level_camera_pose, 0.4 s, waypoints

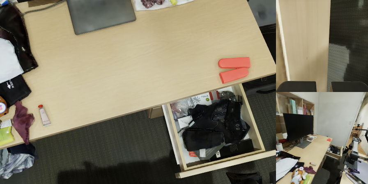R 361 1172 3, -13 80 58, 19 59 -78, 0. Camera 999, 0 96 28, 100 0 0
R590793251487580558519559422000

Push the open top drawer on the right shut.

R589794252486582555518557420000
